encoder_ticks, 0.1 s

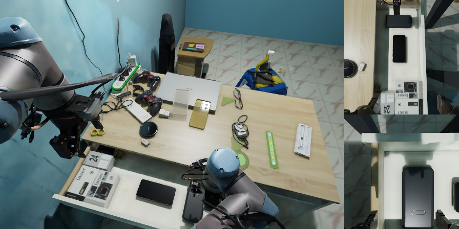R joints -41 -102 -130 -39 91 51, 379 -75 13, 0 0 -100, 2 100 0, 88. L joints -68 -68 -110 -95 84 -66, 355 285 310, 0 -10 -100, -100 2 0, 88. Camera 151 7 762, 61 15 -78, 24 -97 1
1583,893,565,1609,3078,2629,88,1278,1275,794,970,3009,1299,88

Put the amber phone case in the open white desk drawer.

1524,1039,524,1505,3077,2569,88,1278,1275,794,970,3009,1299,88
